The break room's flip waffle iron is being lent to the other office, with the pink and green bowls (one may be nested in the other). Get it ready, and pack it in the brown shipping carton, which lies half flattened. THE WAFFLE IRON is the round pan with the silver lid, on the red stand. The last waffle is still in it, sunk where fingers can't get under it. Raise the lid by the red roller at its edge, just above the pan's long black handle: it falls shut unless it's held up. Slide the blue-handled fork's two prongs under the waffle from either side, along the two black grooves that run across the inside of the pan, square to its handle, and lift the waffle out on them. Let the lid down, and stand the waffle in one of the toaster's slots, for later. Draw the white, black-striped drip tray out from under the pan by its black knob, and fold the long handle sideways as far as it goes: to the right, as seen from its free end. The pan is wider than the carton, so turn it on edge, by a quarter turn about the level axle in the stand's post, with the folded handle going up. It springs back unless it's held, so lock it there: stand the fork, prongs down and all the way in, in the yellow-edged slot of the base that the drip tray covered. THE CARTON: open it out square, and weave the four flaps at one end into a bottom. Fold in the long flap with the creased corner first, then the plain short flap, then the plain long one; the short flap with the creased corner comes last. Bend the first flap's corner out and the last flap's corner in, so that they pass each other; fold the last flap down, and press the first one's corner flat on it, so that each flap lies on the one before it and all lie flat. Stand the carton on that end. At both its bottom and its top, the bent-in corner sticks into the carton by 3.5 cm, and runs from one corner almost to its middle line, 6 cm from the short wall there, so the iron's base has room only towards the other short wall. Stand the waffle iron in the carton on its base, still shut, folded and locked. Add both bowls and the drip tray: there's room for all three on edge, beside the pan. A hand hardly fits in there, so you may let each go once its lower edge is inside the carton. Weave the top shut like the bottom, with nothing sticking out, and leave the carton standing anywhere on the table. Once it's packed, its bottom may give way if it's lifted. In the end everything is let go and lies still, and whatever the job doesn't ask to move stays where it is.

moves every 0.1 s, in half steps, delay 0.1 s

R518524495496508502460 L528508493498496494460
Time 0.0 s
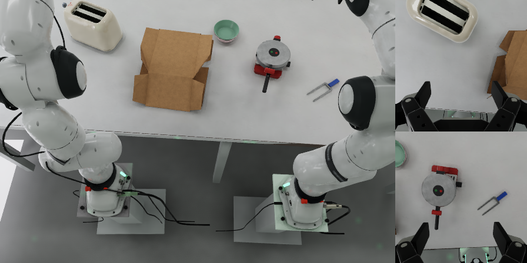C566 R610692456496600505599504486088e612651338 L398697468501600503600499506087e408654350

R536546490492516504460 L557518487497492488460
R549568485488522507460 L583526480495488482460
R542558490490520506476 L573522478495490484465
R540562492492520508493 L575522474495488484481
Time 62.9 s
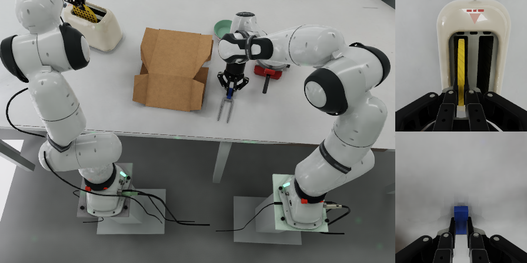C566 R538785420492593463597498475018e595660358 L382740495500600497542503591009e402666379

R496498506 L508518494
R496498506 L508514494
R496498504 L508516494
R498500502 L508518494
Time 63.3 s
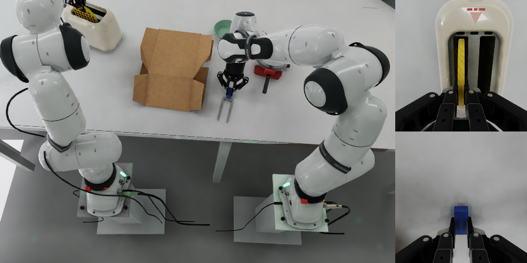C566 R538785420492593463597499476018e595660358 L382742495500600497542503591009e402666379

L508514494
L508510494
L508506494
L508504494
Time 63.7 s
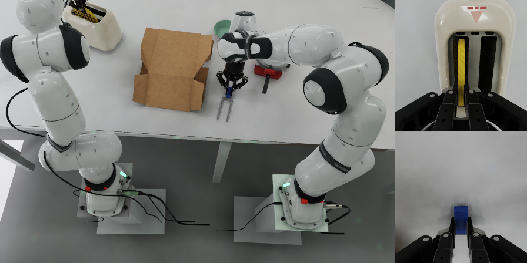C566 R537785421492593463597499476018e595660358 L382744495500600497542503591009e402666379

L508502492
L507500490
L505500490
L505500490
L505500490
L505500490
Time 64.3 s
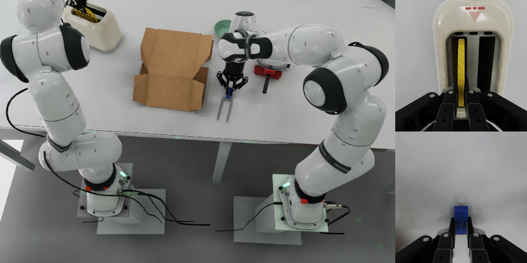C566 R537785421492593463597499476018e595660358 L382744495499600498542502591009e402666378

L505500490
L506500492
L504500496
hold
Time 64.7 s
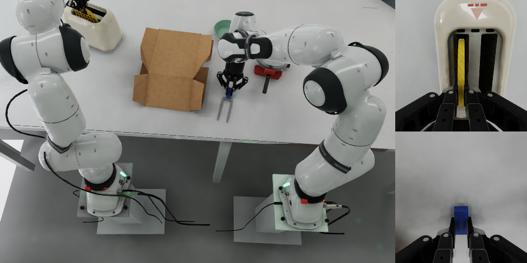C566 R537785420492592463597499476018e595660358 L383744494499600499542502591009e402665377

hold
L498502504
L498502504
L498500504
R500498500500500500527 L498500504500498500535
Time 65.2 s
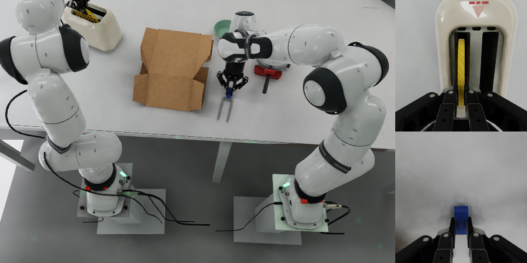C566 R537785421492592463597498476018e595660358 L383744493499600499542502591009e402664376

R500498500500500500527 L498500504500498500535
R500500500500500500527 L498500504500500500535
R500500500500500500516 L498500504500500500523
L498500504500500500511
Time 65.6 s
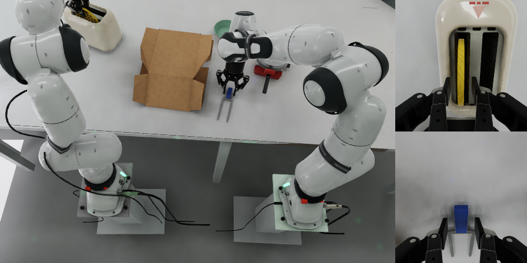C566 R537785421492592463597498476043e595660358 L383744493499600499542501591039e402664376

L498502504
L498502504
L498502504
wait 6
R503470512 L498472504
R505438526 L500440504
R510412534 L526432493496506498500
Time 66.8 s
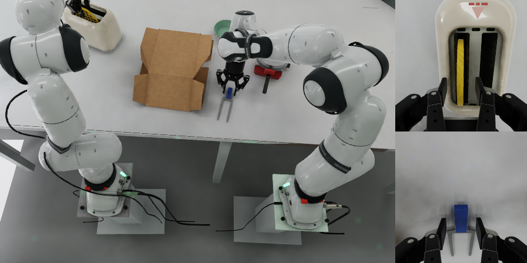C566 R537783421492592462597498476045e595660358 L383743494499600500542501591044e402664376

R516396535502504502500 L551436477492514496500
R517400527 L569450471492518496500
R525400517502510502500 L582470462492522496500
R528402509500514502500 L586484456490524497500
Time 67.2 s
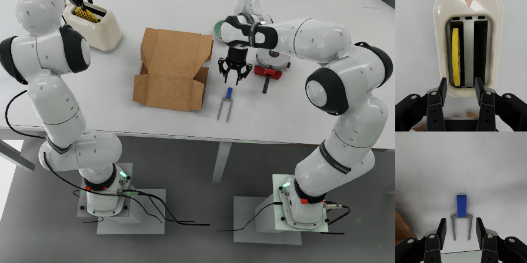C566 R539771427491592462597499475045e596659357 L389735493500600499545502589044e404664375

R530400504500516502500 L588494450490526495500
R522418501500516502500 L568498453490522497500
R524420501500522502500 L569500448490524497500
R528422503498528504500 L573498446490526495500
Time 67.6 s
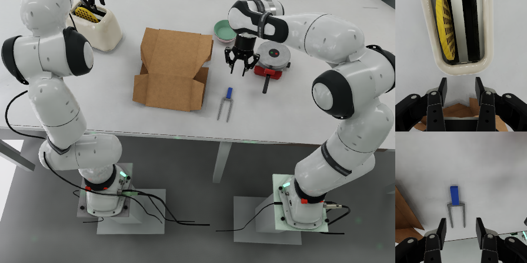C566 R544758429490592463596499471045e599657353 L402734490500600495553504584044e406662373

R536418504498532506500 L583498442490528495500
R530432502498528506500 L567496449492522494500
R534444504498530506500 L571496446490522495500
R536456504498534506500 L573498446490524495500
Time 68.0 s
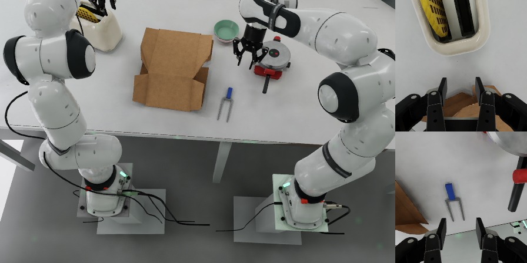C566 R550749431486592464592499461045e602655349 L413735485501600492562506579044e409661371

R542464506496538508500 L583498444490526493500
R534472502496534508500 L570498450492522492500
R538480500496534508500 L573496448490524493500
R540486498498536508500 L577496446490524493500
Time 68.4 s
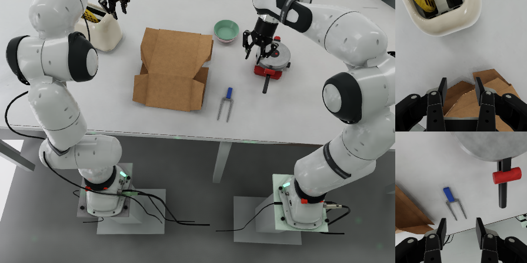C566 R557744435479592466585500448045e605654347 L424735481500599489569507572044e411660370

R544488498498538508500 L587496444490526491500
R534490496498534506500 L574496450490522491500
R536490500500534506500 L575496448490522491500
R536492502502538508500 L577496446490524491500
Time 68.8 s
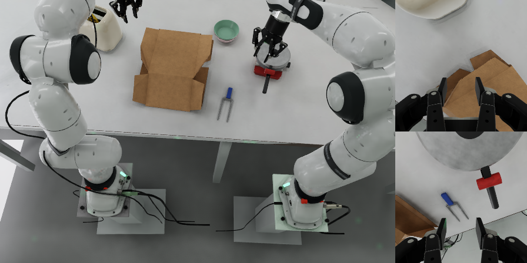C566 R564743436473591467577500437045e607653346 L435736477500599486576509564044e413660369

R540494508502540508500 L587496444487526489500
R532494504502534508500 L576494450489522489500
R536494504502536508500 L577494448489522489500
R536494508502538508500 L579496448487522489500
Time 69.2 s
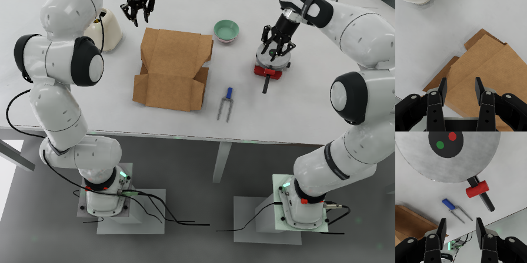C566 R572743438467590471568501426045e609653344 L446736472499599483582510556044e415660368

R543496510502542508500 L589496445487524489500
R532494506502534506500 L574496452487520489500
R534494506502536506500 L578498454487522489500
R534494508502538506500 L582500454485524489500
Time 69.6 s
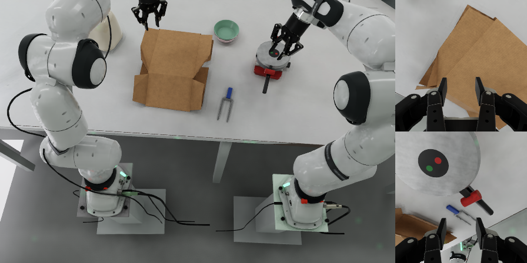C566 R579743441462589475556501417045e611652343 L457736467499598481587510548044e417660368

R541494512504542508500 L592500453485526489500
R532494508504534508500 L578500462485522489500
R536494508504536508500 L582498464485522489500
R539492510502538508500 L584496466485522489500
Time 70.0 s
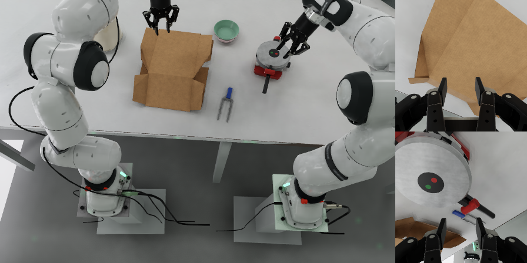C566 R586743443458589481544501410045e612652341 L468737461498598478592511539044e420660368

R543492512502542508500 L594496463483524487500
R534492508502534506500 L580496468485522489500
R535492510502536506500 L582496466485522489500
R537492512502538506500 L586496466483524489500
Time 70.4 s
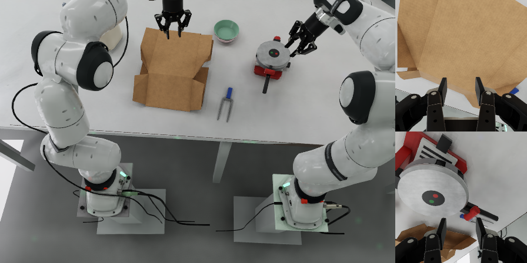C566 R594743446454588487530501405045e614652340 L479738457497597476595510530044e423662370

R541492514502542508500 L594494461483526489500
R532492508504536508500 L578494468485522489500
R537494510504536508500 L582494468485522489500
R539496510502538506500 L582496468484524491500
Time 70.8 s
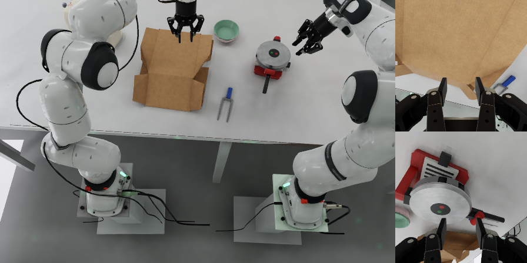C566 R601743448451587493516501401045e615652340 L491738452496596473598509520044e426664373

R543498514502540506500 L590494463484526491500
R533498510502534506500 L577494470484522491500
R533508512502536508500 L579496472486522493500
R535518514502538508500 L579498472486524493500
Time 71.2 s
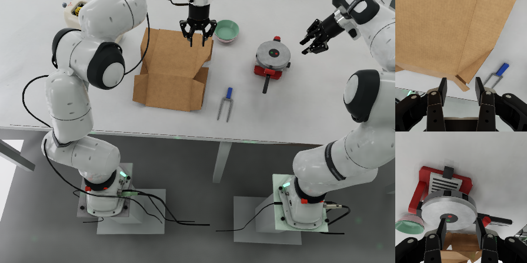C566 R608744451450587500501501400045e616652339 L503739447496595470599508511044e430667376

R541528518502542508500 L586498468486526493500
R533524514502534506500 L571498474488524495500
R521542513502530506500 L571510474488524495500
R511562515502526504500 L569520474488524495500
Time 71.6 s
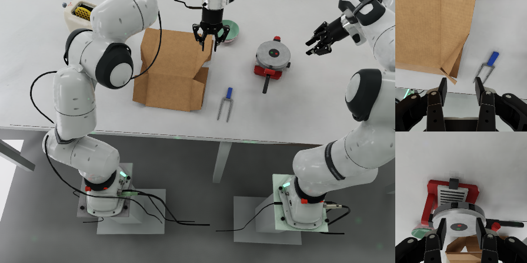C566 R614748452449586507487501401045e617652339 L514739442495594466600506501044e436672380

R505582518500526504500 L575528470488526495500
R503572516500520504500 L559522477488522497500
R495568516500516504500 L555534477490520497500
R489562517502512504500 L551546477490520497500
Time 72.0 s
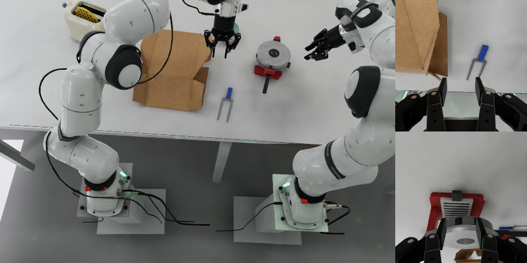C566 R615757454449585511478500402045e617652342 L525744438493593464600504492044e442677383

R483562517504510502500 L551556473490522495500
R483550515504508502500 L543546480492518494500
R477548513504506502500 L543554482494516494500
R471544515506506502500 L543560482494516494500
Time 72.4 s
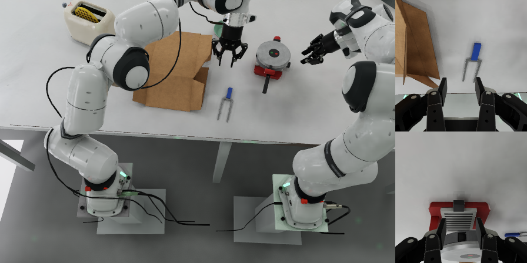C566 R614765455449585512476499403045e617653346 L531752433491592461599504485044e446682385

R469546516506506502500 L545570480494516494500
R475538511504506500500 L537556484496514494500
R482526509504504500500 L531556482496512494500
R490514508504506500500 L523550483496512494500
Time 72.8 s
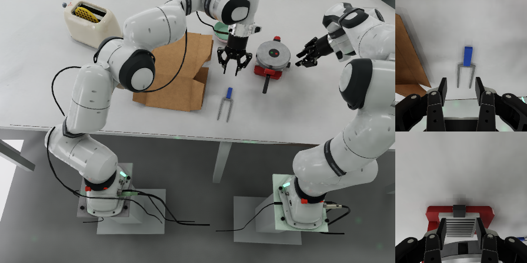C566 R611771456449585512475499403045e616654349 L537762430489591460598503481044e450686386

R494504508506506502500 L517548483496510494500
R494502508506506502500 L513542483498510494500
R494502506506506502500 L507536484498508496500
R496502506504506502500 L501530486498508496500
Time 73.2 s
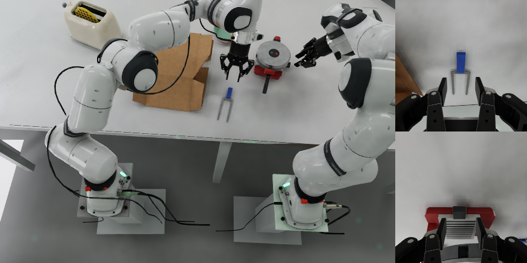C566 R610772456449585512475499403045e616655350 L539769428490591459598501478044e451688387

R496502506504506502500 L497524486498508496500
R496502506504506502500 L497522488498506496500
R496502506504506502500 L495520488498506496500
R496502506504506502500 L495518488498506496500
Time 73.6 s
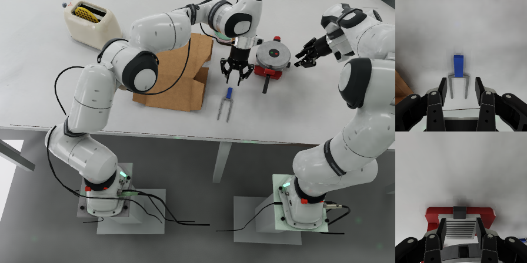C566 R610772456449585512475499403045e616655350 L540773426489591459597501478044e451688387

R496504502 L494516490498506496500
R496504500 L494510490498506496500
L494504494498506496500
L492500496
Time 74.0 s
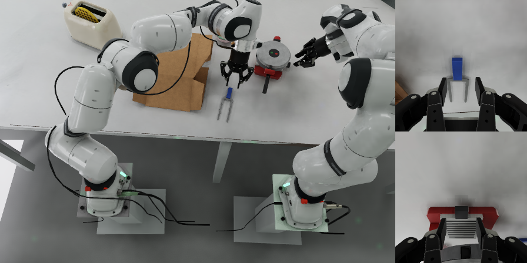C566 R610772457448584514473500404045e616655350 L540776425489591459597501477044e451688387

L494496498
L494496498
L494496498
L494496498
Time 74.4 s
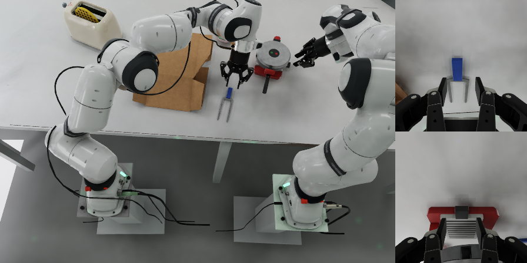C566 R610772457448584515473500404045e616655350 L540776425489591459597501477044e451688387

L494496498
R502498498 L494496498
L494496498
L494496496
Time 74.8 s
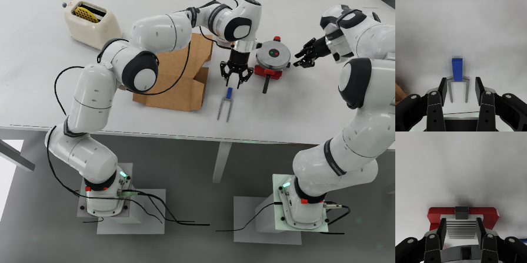C566 R610773457448584515473500404045e616655350 L540776425489590459597500476044e451688387

L496496496
R498496498 L498496496
R498496498 L500496496
R500496498 L502498496
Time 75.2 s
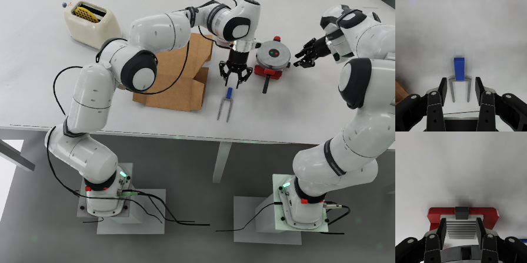C566 R610773457448584515473500404045e616655350 L539776425490590459597500475044e450687387

L502498496
hold
hold
R498496498
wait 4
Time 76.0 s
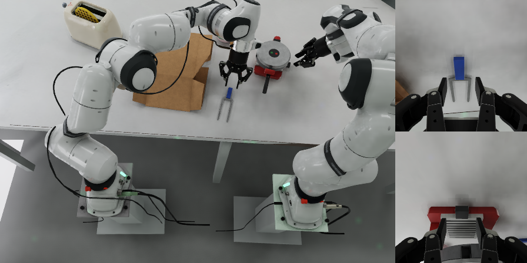C566 R610772457448584515473501404045e616654350 L539775425489591459597500474044e450687387

hold
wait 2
R490514504 L496514494
R478526507 L492526490
R472538509 L491532488
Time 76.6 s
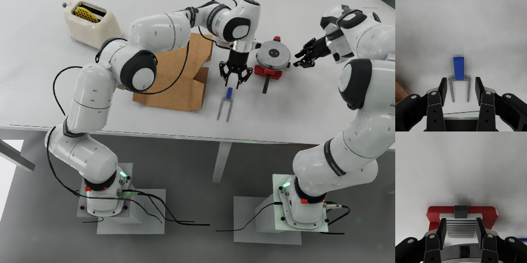C566 R609772457448584515473500404045e616654350 L539776425490591459597499475044e450687387

R475544513 L491532486
R483540513 L494520490
R489540517 L496514492
R491538516 L496510494
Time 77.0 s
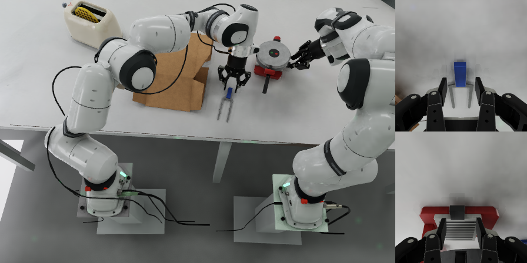C566 R605775456448584515472500404045e615655351 L538781423490590458597500475044e449687387

R491538518 L498510494
R491536516 L498508494
R495530516 L498512492
R499524514 L498512492
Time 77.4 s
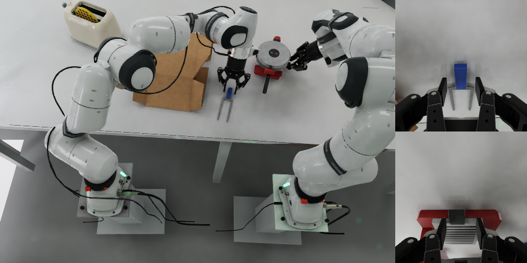C566 R604778457448584515472500404045e615655352 L538783422490590459597500475044e449686387

R501520514 L498514492
R501518516 L498510494
R501516516 L500506496
R501516514 L500500500
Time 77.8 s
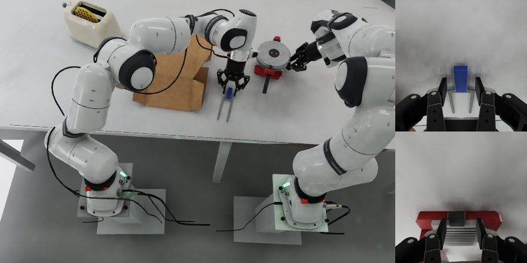C566 R604779457448584515472500404045e615656353 L537785421489590459597500475044e449686387

R501516514
R501516514
R501516514
R501516514
R501516514
R501512514
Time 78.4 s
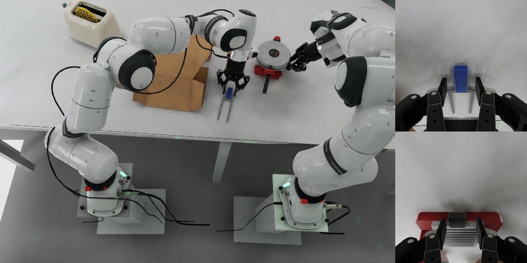C566 R603780457448584515472500404045e615656353 L537785421490590458597500475044e449686387

R503508512
R503502510
R503498510
R502498508
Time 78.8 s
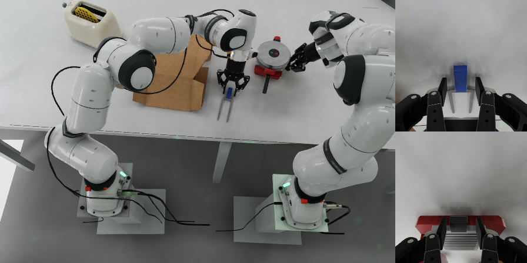C566 R603781458448584515473500404045e615656355 L537785421490590458597499475044e449686387

R502498508
R502498508
R502498508
R502498508
R502498506
R502498506
R502500506
R502500506
R502500504
R502500504
R502500504
R502500504
R502500504500500500460 L500500498498500500460
R502500504500500500460 L500500498498500500460
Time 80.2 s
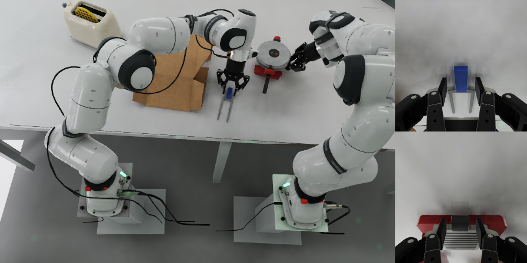C566 R603781458448584515473501404044e615656355 L537785421490590458597499475044e449686387

R502500502500500500460 L500500500500500500460
R502500502498500500475 L500500500500500502473
R502500502498500500476 L500500500500500502482
R502500502498500500476 L500500500500500502482
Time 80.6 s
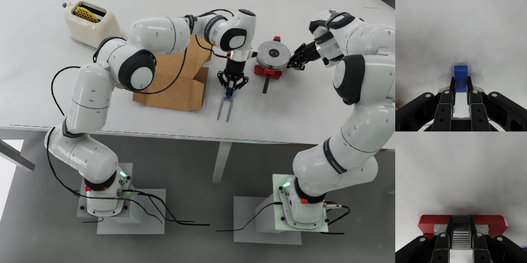C566 R603781459448584515473501404024e615657355 L537785421490590458597499475018e449686387

R502500500498500500476 L500500500500500502482
hold
hold
hold
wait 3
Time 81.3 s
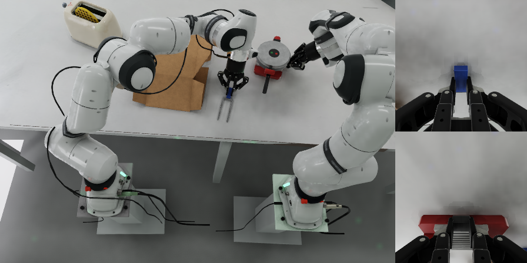C566 R604781459449584515473501404024e615657356 L537785421490590458597499475018e449686386

R518498493 L498476500
R533496488 L500450502
R559494481 L502424506504502496490
R581492472 L503404510508504492490
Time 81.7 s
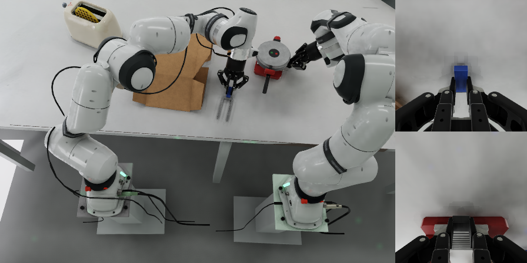C566 R606781459448584515472500404024e615657356 L537782421489590458597500474018e449685386

R571492474 L502420506505504490490
R577492470 L501430510509512484490
R577490470 L499442516513518477490
R571490470 L499456518513518475490
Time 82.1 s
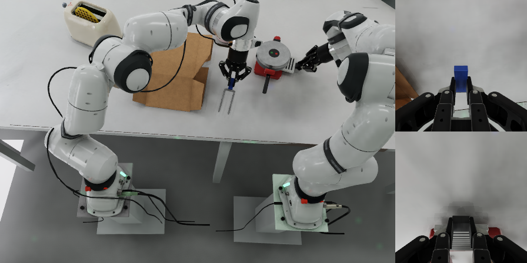C566 R617781456449584515471500404024e617657355 L538770424492593463596497471018e447681383

R577488470502488500490 L497460524519520471490
R583488470502480500490 L495462526522522469490
R569488474500480500490 L493470518519520473490
R559490483500470500490 L491466518523522471490
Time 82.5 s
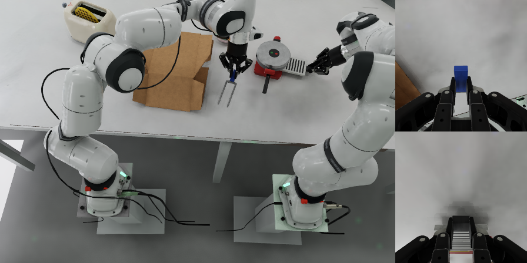C566 R629780452448584514474500403024e620657355 L540763430501596472591488461018e443676380

R547494488500458500490 L495460522524524467490
R538496492500448500490 L497456528528528463490
R536498496500444500490 L494454530530528460490
R534498498500444500490 L490456533532530460490
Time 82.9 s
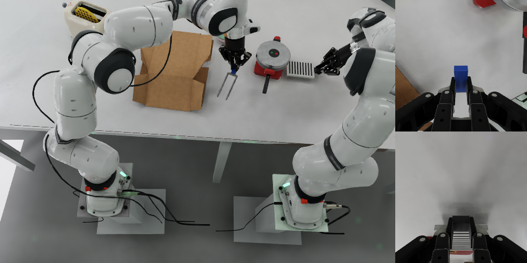C566 R636779450447584504493500400024e623659359 L541756435514597483583479449018e437670375

R534498498500444500490 L490460533532530460490
R534496496500442500490 L490466533534530462490
R534494496498442502490 L490472533534528462490
R532494496498442502490 L492476532534528462490
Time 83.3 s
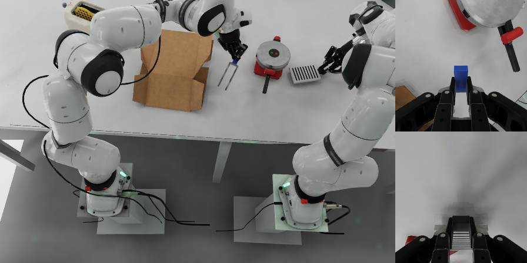C566 R641780449448585489521500402024e625663366 L542749442533594493569472433018e431664370

R532494498500444502490 L492480532534528464490
R532494498500444502490 L492482532534528464490
R532492496500444502490 L492484534534528464490
R532490496500442502490 L492484536536526464490
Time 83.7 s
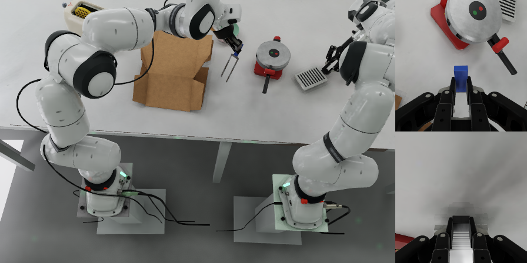C566 R645780449453585475547500412024e626668373 L543744448551586500552470420018e427661367

R532490498500442502490 L492484538536526464490
R532492498500444502490 L492484538536526466490
R532494498498444502490 L494484538536526466490
R526502497498456502490 L496484540536524464490
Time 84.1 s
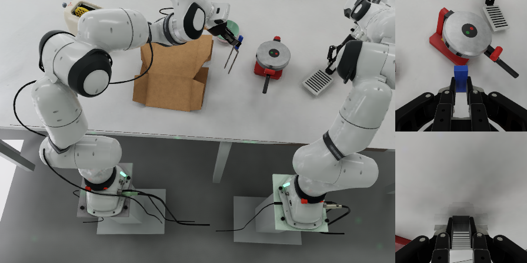C566 R649780448462585463570500428024e627672377 L543741454567574504533475409018e424661368

R520508499498468502490 L500486544534524464490
R514506497500480502490 L500496534525516475490
R510504496500488502490 L502496536523514477490
R506500496500492502490 L508492536523514475490
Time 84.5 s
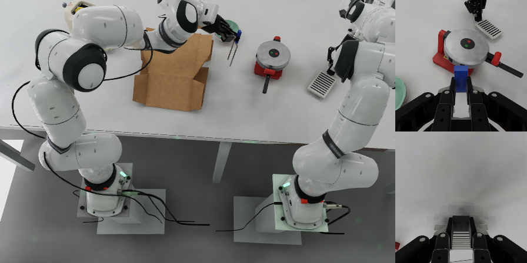C566 R651782449467584457579500439024e627675380 L542738459579562505518484403018e420662371

R506498496 L512486535523514475490
R506496498 L510488530517510479490
R506496498 L508488530513508481490
R506498498 L507486526513508481490
